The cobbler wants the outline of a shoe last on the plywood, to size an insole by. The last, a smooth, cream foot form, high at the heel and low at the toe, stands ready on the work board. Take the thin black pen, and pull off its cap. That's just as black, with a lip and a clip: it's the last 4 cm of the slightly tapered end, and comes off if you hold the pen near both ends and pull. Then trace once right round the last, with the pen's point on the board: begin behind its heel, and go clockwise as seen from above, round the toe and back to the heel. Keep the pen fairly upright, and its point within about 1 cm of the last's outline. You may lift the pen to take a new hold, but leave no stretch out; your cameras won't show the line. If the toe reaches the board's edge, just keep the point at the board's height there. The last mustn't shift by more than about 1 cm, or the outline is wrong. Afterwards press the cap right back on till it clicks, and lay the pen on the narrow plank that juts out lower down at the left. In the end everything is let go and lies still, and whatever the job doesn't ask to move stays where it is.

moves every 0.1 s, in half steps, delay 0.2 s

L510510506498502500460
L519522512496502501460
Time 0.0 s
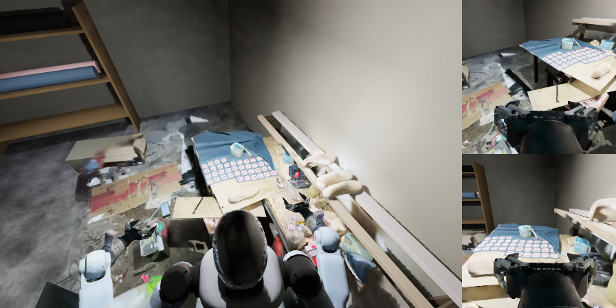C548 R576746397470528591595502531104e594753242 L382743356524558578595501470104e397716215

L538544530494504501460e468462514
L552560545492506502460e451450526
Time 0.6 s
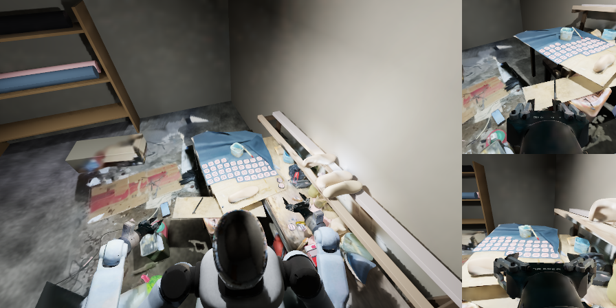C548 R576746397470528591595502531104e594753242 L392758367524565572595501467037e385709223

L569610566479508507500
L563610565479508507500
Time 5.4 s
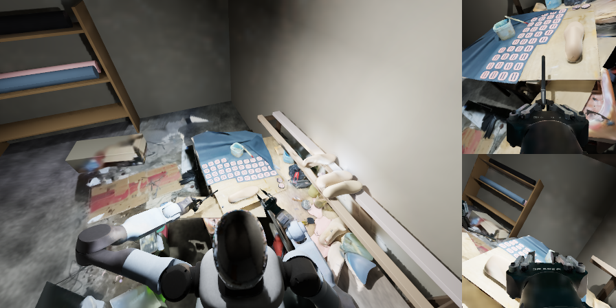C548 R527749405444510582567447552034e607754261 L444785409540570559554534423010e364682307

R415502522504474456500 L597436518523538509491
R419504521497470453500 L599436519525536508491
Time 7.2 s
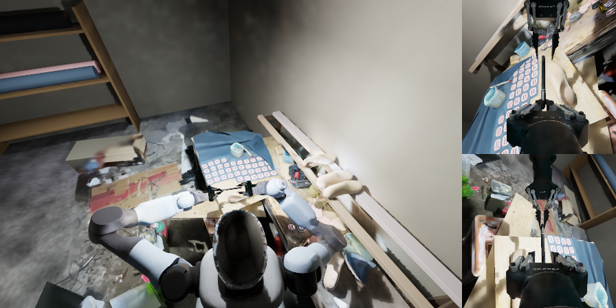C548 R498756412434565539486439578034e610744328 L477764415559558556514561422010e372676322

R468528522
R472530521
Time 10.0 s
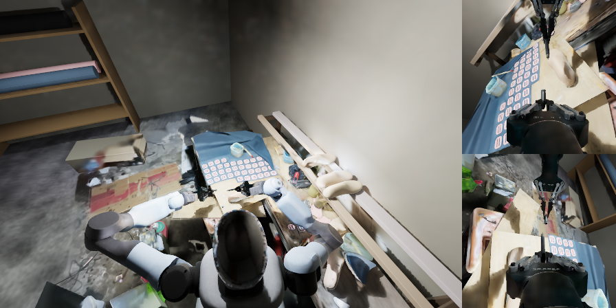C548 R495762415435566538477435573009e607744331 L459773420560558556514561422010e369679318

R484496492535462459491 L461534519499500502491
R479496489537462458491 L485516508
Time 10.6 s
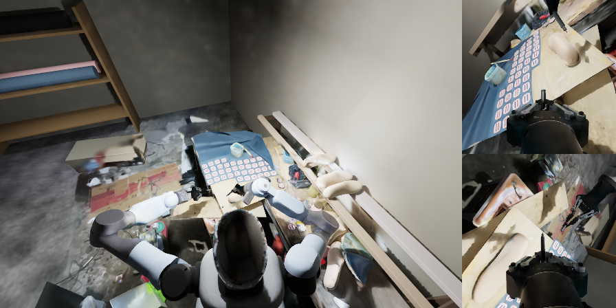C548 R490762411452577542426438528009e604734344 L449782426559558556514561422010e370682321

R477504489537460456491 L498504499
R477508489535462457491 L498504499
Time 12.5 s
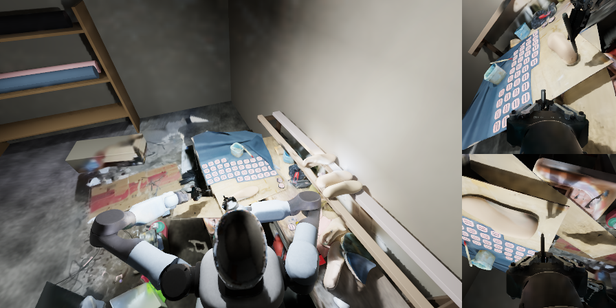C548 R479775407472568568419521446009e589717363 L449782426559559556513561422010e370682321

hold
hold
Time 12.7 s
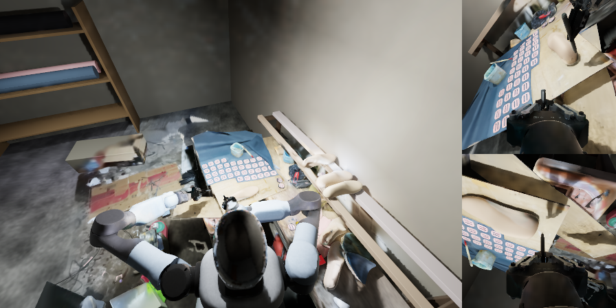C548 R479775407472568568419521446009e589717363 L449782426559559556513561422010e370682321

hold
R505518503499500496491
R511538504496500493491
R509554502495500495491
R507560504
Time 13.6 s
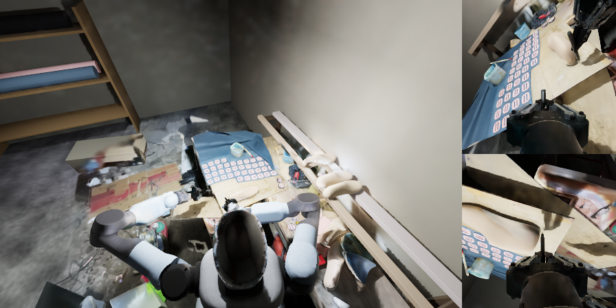C548 R481786409475569567419523446009e589720362 L449782426559559556513561422010e370682321

R494508510497502497492
R486504518495502495491
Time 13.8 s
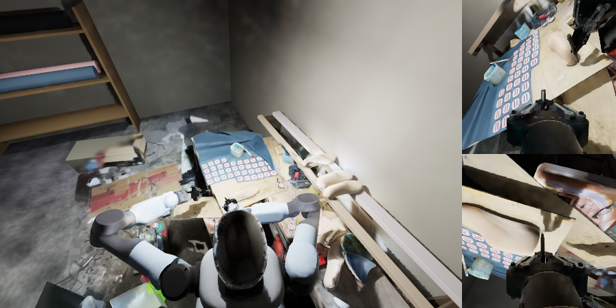C548 R481787410474569568419522446009e589720362 L449782426559559556513561422010e370682321

R480496527488502495491
R488498534484504494491
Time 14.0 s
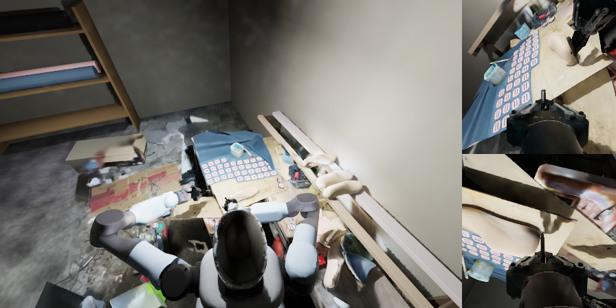C548 R480789411476570567419523446009e588720362 L449782426559559556513561422010e370682321

R491498539484506494492
R497500538483506496492e475458523
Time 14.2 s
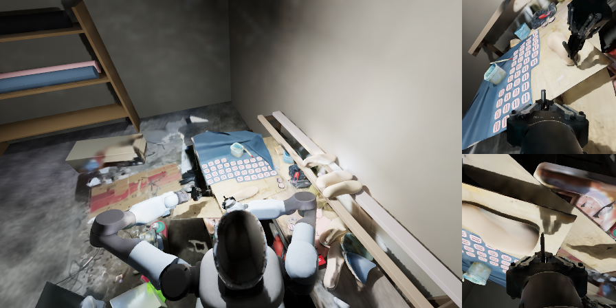C548 R479789414478574563419522446009e585719364 L449782426559559556513561422010e370682321

R501500537484504500492e486450520
R509500539485502499491
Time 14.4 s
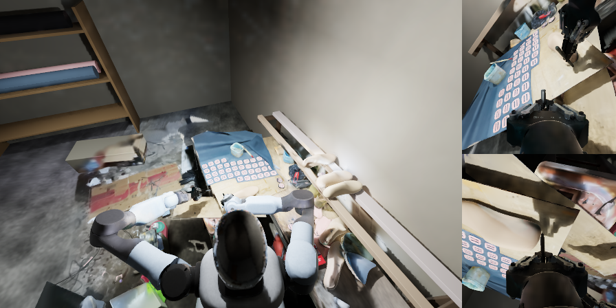C548 R478789417480579559418520446009e582717366 L449782426559559556513561422010e370682321

R517502535482502502491
R519500537482502504491
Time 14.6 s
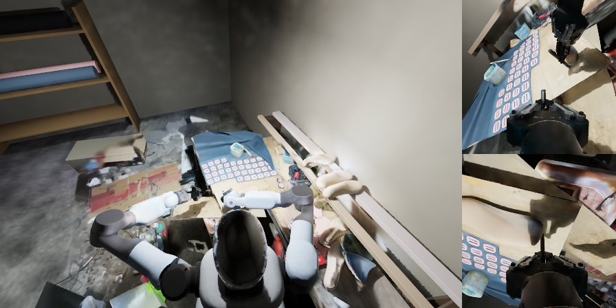C548 R478789421481582554418517446009e581712368 L449782426559559556513561422010e370682321

R537502543481504507491e523454501
R545504543480502509491e529444499
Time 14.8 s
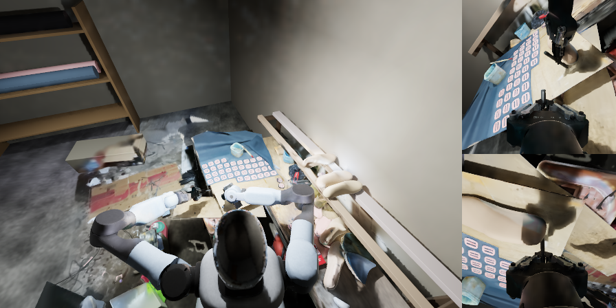C548 R479789424480585549418512445009e581710368 L449782426559559556513561422010e370682321

R560504545486502503491
R560504537487502499491
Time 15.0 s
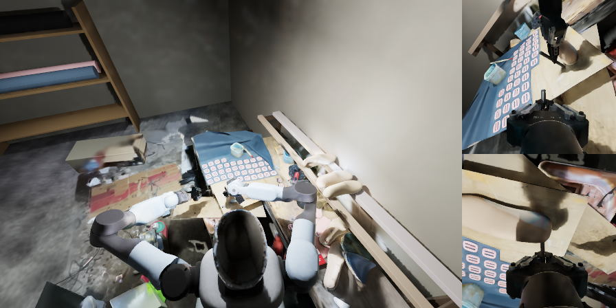C548 R482789427477588542417505444009e584706368 L449782426559559556513561422010e370682321

R555504530491500498491e512458499
R557504534495502497491e512450499
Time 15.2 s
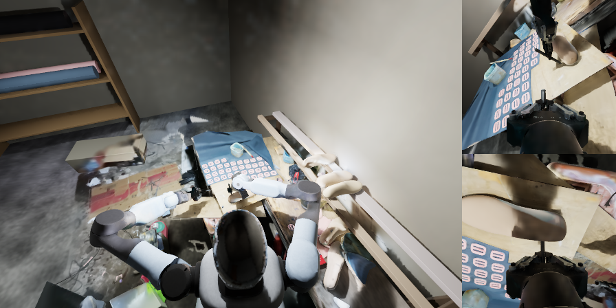C548 R488789432476589538417501444009e587702368 L449782426559559556513561422010e370682321

R559504531
R556504530
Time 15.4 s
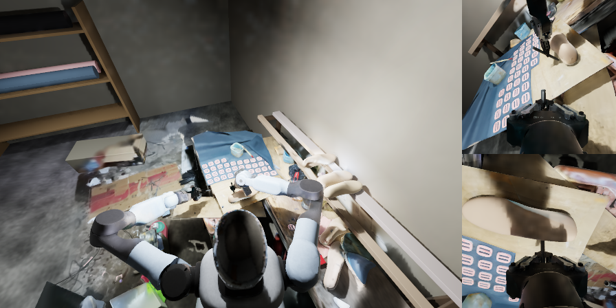C548 R493790435476590536417500444009e588698367 L449782426559559556513561422010e370682321

R556502530e517468492
R556502530e515460492
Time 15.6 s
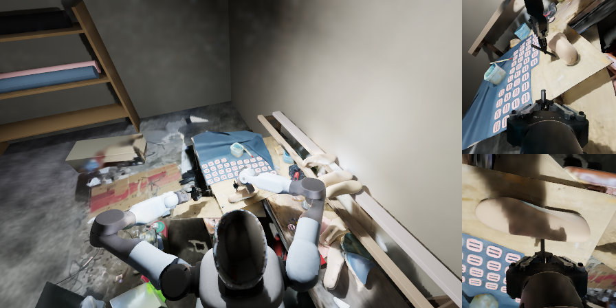C548 R498790438477591535417501444009e590695367 L449782426559559556513561422010e370682321

R559502533502502501492
R557500534505502505492
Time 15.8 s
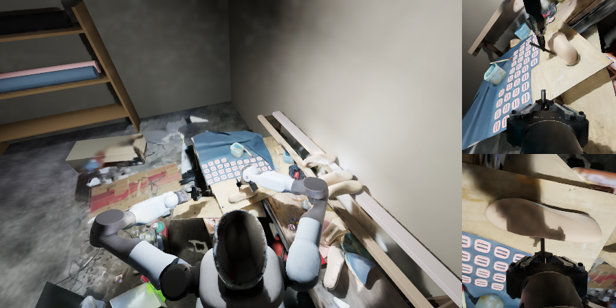C548 R503790441477591535417500444009e592692366 L449782426559559556513561422010e370682321

R561500531504502509492e531476482
R560502527501502512492e527472483
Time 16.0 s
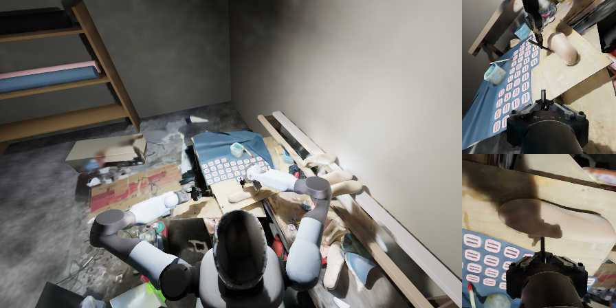C548 R509790445476590536417500444009e594690365 L449782426559559556513561422010e370682321

R572502526500502508492
R571502520498502511492
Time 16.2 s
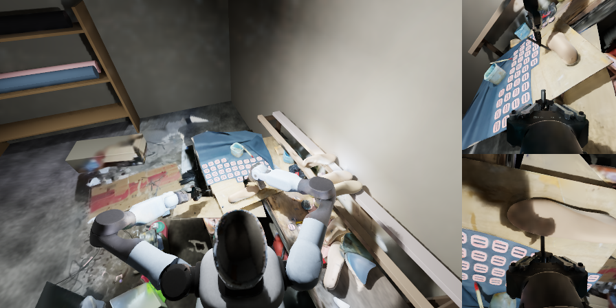C548 R514790447472588537417497445009e597688363 L449782426559559556513561422010e370682321

R568502510497502515492
R571504506498502517492e538490470
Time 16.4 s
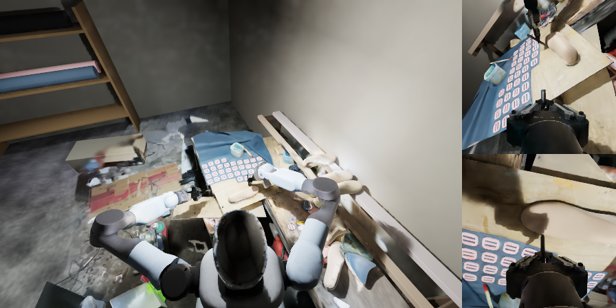C548 R521790450469587537417494445009e601687360 L449782426559559556513561422010e370682321

R565506495502502518492e543492465
R559502488506504517492
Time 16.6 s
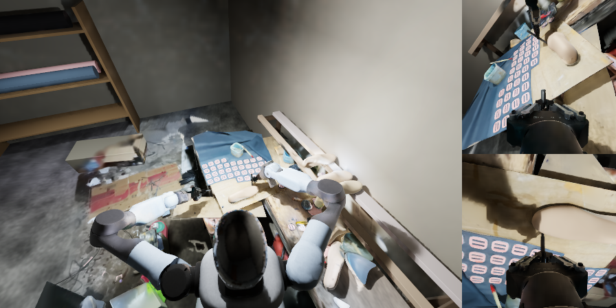C548 R528789451463585537417488445009e605687357 L449782426559559556513561422010e370682321

R543504475506504517492
R530506470508502517492
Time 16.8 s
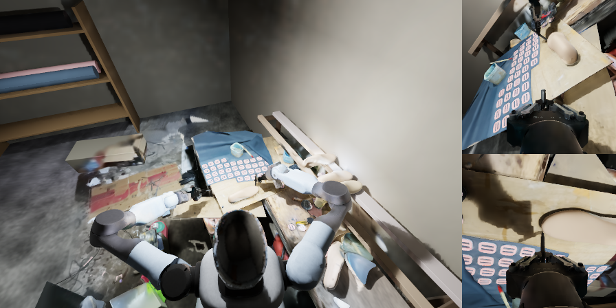C548 R535789451458582539418484446009e610686353 L449782426559559556513561422010e370682321

R521506466510502514492
R518506465511502512492
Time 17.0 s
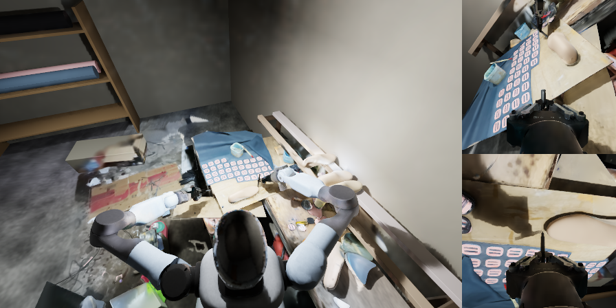C548 R539789449454578543418481446009e615687348 L449782426559559556513561422010e370682321

R509504461513502509492
R507506459512502507492
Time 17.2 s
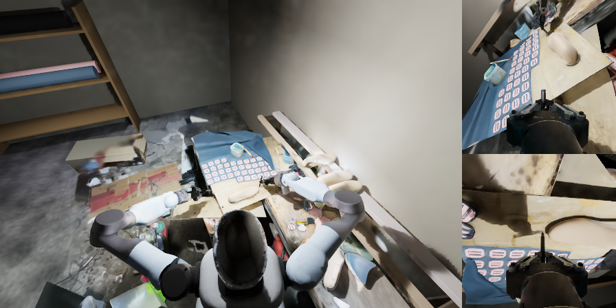C548 R542789447451573547418480446009e619689344 L449782426559559556513561422010e370682321

R498506455514502507492
R495506454515502505492
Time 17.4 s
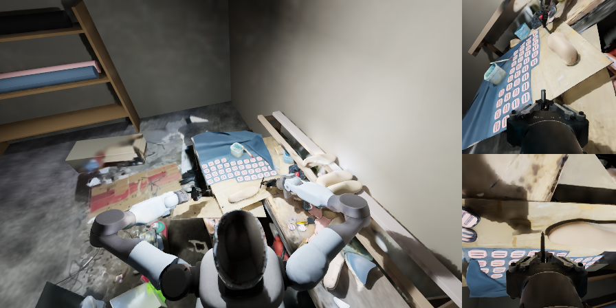C548 R543789444449569551418480446009e623690339 L449782426559559556513561422010e370682321

R487506446515500503492
R479504445516500500492
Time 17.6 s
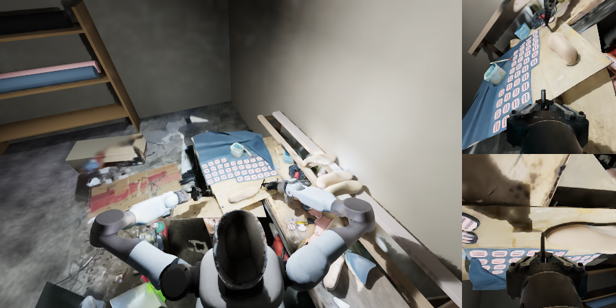C548 R544788441449565557418483446009e626691335 L449782426559559556513561422010e370682321

R467506440516500496492
R456504436515498494492
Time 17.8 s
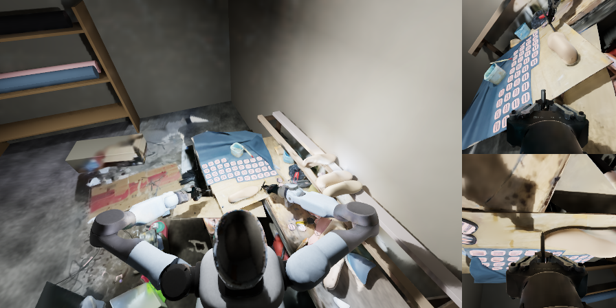C548 R543788437449561561417486445009e628692331 L449782426559559556513561422010e370682321

R444504437513498493492
R441504444508498492492e499520502
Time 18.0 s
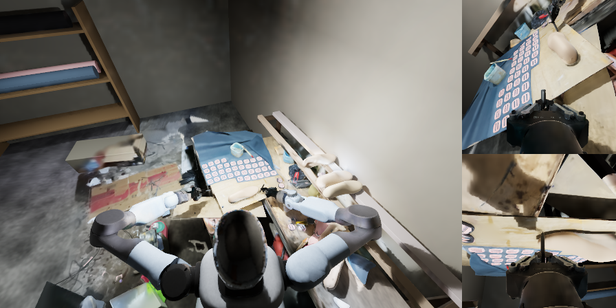C548 R541788432451557566417492445009e629692329 L449782426559559556513561422010e370682321

R434504448504496493492e493522512
R435504452505498495492
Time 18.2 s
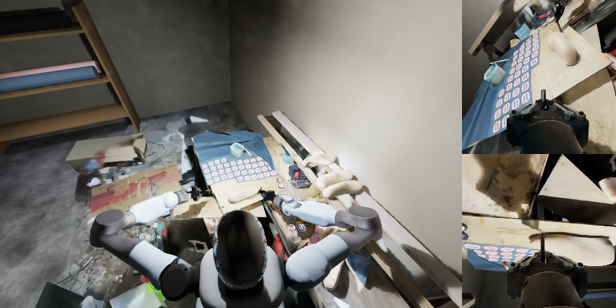C548 R536788427453556569416498445009e629693329 L449782426559559556513561422010e370682321

R434504456507498494492
R433506461505498495492
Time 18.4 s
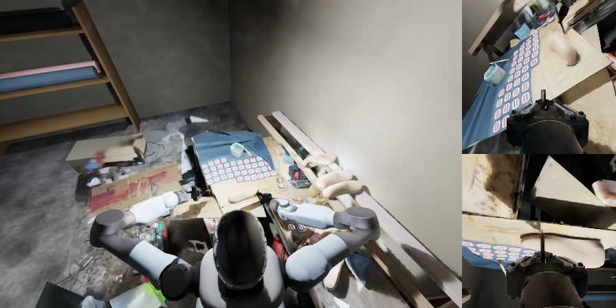C548 R531788423455555570417502445009e628696330 L449782426559559556513561422010e370682321

R434504466506498499492
R435504468506496501492
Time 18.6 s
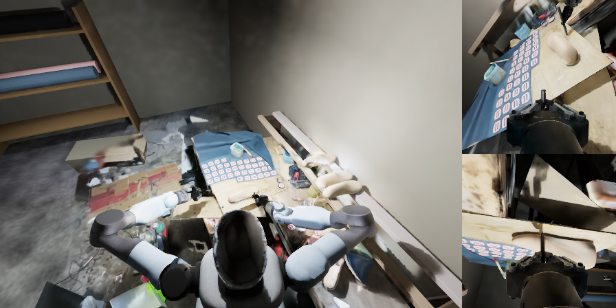C548 R525788419457554572417506445009e626697334 L449782426559559556513561422010e370682321

R437504470504498501492
R438502472503498503492e474534529
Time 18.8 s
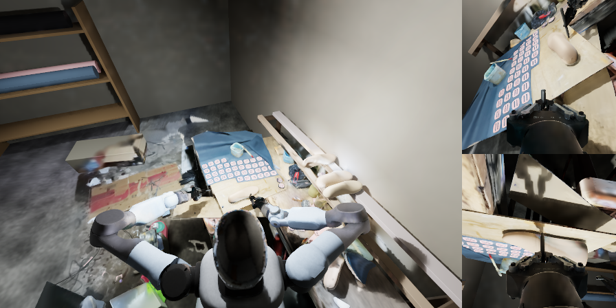C548 R519788417457552573417508445009e623699338 L449782426559559556513561422010e370682321

R436500472e474534527
R439500476496498501492
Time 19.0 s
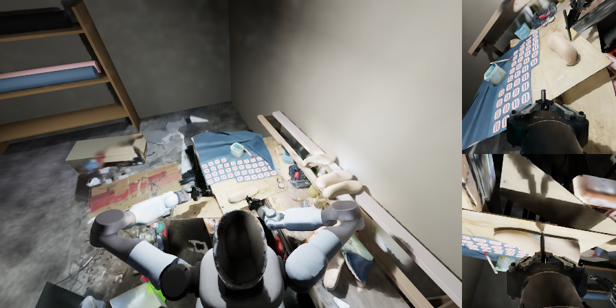C548 R513788415456550574417509445009e621702341 L449782426559559556513561422010e370682321

R434498475493498498492
R434498475493500498492
